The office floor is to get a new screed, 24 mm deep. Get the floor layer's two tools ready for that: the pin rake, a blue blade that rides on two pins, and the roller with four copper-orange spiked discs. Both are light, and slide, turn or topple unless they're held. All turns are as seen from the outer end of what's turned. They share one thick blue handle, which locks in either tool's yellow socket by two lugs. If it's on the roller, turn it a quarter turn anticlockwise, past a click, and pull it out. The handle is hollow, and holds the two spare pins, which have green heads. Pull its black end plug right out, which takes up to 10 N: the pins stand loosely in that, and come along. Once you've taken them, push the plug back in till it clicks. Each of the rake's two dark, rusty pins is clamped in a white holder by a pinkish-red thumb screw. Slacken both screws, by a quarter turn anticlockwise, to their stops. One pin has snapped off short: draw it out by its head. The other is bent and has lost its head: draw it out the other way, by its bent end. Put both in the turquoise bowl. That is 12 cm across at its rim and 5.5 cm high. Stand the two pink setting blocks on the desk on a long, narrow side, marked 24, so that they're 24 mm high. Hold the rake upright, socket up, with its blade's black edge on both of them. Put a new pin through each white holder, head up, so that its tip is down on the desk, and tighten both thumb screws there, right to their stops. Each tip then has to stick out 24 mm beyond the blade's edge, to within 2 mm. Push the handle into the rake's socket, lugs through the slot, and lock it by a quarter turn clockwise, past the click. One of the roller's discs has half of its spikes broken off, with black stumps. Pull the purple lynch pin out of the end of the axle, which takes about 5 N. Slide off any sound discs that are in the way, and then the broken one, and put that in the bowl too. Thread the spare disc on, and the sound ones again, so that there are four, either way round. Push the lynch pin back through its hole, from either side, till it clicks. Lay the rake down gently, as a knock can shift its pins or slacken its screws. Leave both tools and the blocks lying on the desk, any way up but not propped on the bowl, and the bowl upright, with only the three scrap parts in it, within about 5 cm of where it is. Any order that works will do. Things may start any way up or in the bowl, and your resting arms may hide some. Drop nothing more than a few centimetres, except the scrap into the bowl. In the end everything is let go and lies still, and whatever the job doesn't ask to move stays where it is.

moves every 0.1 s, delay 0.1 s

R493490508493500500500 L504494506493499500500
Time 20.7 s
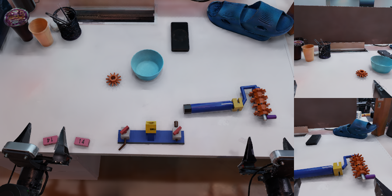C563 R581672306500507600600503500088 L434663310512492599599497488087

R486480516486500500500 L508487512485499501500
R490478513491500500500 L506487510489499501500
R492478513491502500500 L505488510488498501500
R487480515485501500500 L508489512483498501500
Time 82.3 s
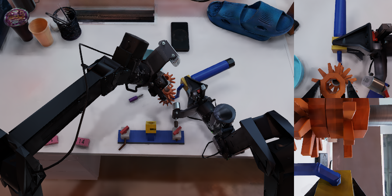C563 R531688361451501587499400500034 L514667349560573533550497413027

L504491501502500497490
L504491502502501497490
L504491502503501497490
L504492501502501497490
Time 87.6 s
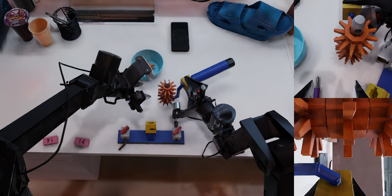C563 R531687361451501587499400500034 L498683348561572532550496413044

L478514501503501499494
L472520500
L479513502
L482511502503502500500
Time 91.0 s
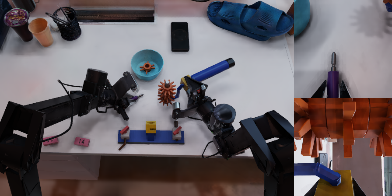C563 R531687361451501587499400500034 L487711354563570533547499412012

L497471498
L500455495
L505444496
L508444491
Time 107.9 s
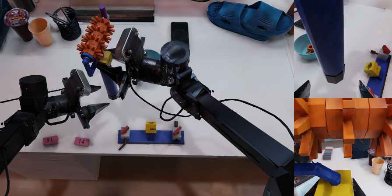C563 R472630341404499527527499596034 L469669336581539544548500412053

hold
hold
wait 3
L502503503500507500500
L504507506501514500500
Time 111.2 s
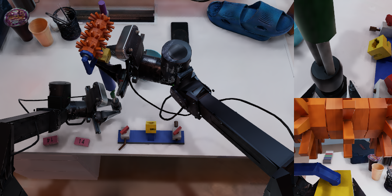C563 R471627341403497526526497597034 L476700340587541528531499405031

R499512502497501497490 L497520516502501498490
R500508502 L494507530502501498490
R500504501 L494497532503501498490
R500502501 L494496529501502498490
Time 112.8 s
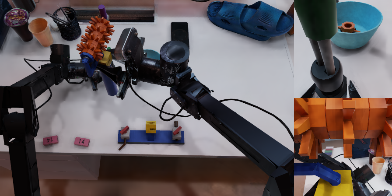C563 R471630341404500527527500596034 L467704382587540529532500405031

L499501505499502498490
L501506503500502497490
L501508502500502497490
L501504502501502497490
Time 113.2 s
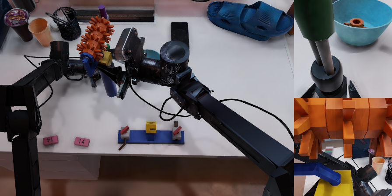C563 R471630341404500527527500596034 L466708385587541528532498405031

L501500503502502497490
L501498502502502498490
L501500501501502498490
L501502500501502498490
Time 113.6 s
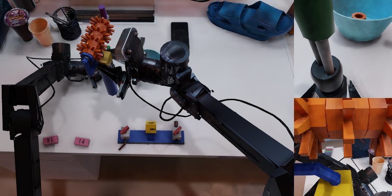C563 R471630341404500527527500596034 L466709387587540528531499405030

L501502499501502498490
L501502499
L500502499
L500502499
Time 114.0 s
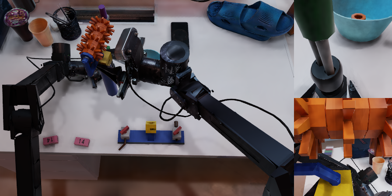C563 R471630341404500527527500596034 L466709387588539528530500405030

L500502499
L499502499
hold
hold
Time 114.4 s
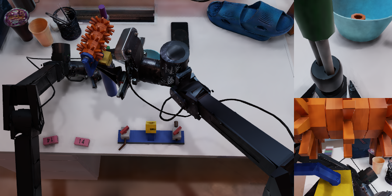C563 R471630341404500527527500596034 L466709387588538528530500405030

hold
hold
hold
hold
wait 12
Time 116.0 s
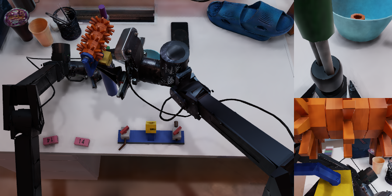C563 R471630341404500527527500596034 L466709387588538527530500405030

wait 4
L500500500500500500522
L500501500500500500522
L501499500501500499515
L500497502
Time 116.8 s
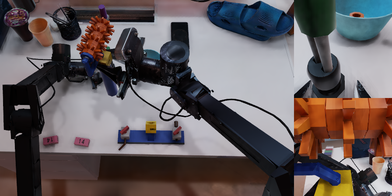C563 R471630341404500527527500596034 L466710386589538527529499404050

L500498502
L499498502
L499498502
hold
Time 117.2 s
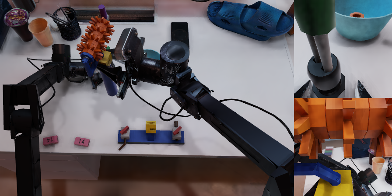C563 R471630341404500527527500596034 L466710386589538527530499405050

hold
L487493496
L474487490500499501500
L477488491
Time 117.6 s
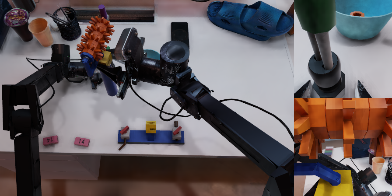C563 R471630341404500527527500596034 L464710385588539528531498405050

R505503504495502500490 L484482484500500500500
R510507509489504500490 L491477474499499500500
R512508510488505500490 L495475473499500500500
R514507510487506500490 L494473475500498501500
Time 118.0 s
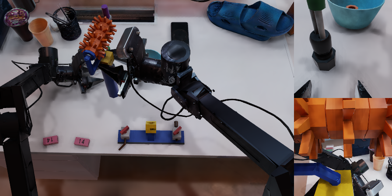C563 R474633344405503530530508595034 L456705377585544529535495406050

R514504509488506501490 L493475471499497501500
R513502507488505501490 L495474469498496501500
R514503508488505501490 L500472471498495500500
R514505509487505501490 L503471471498494500500
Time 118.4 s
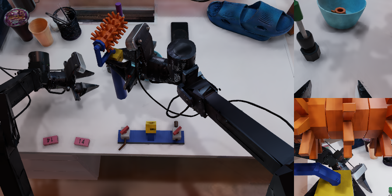C563 R479636347407508536537522590034 L453698365580550532541492409050

R514505508487506501490 L505470473499494500500
R514505508487506500490 L509469476499493499500
R514504508488505500490 L514469476499492498500
R513504508488505501490 L516469477499491497500
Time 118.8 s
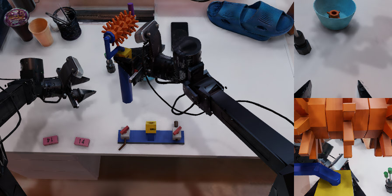C563 R483639350409514540542535583034 L454690356575553538550490414050

R513502508488505501490 L517468479499491495500
R514500509488506501490 L519467481500490494500
R513500508489505501490 L520468481500490494500
R513501508489505501490 L522468482500490493500
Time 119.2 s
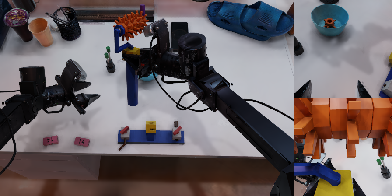C563 R489642355413521545549549572034 L461679346570553548563487423050

R513502508488505501490 L524468484500489491500
R513502508488505501490 L524470485500490491500
R513504509487506501490 L526469488500490489500
R513507510487506501490 L528470490500489488500
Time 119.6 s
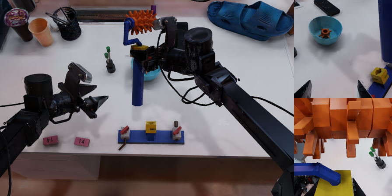C563 R494644358416527547553559560034 L469669340566548558572480434050

R512508509488505500490 L526473493501491489500
R512508509488505500490 L529474498501492488500
R512507510487505500490 L533475501501492487500
R511506509488505501490 L533476501501493487500
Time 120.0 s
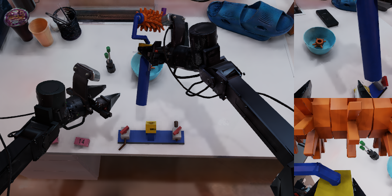C563 R499647362420535548557568546034 L479662337563541565577470444050

R512507508488505501490 L532476504501493487500
R511506507488504500490 L531477506502493488500
R509505506490503500490 L529478507502494489500
R507504504492502500490 L524480506502496490500
